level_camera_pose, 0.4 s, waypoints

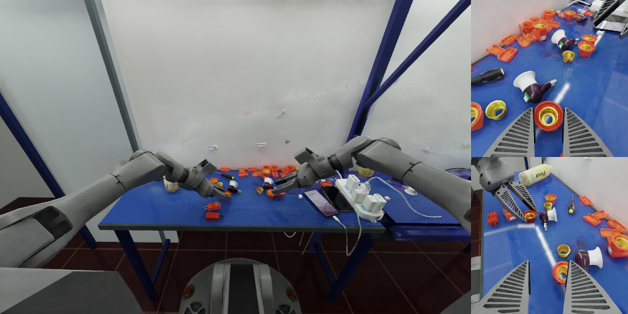R 184 483 587, -67 69 28, 39 1 92, 58. L -41 544 604, 61 70 37, 53 -1 -84, 45. Base. Camera 569, 1 50 87, 100 -1 0
R546621397433569528539501592058 L490636401561570537553499416045 B500500500

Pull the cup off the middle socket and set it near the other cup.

R559628403439572532547501588062 L490636401560570537553499415060 B499500499
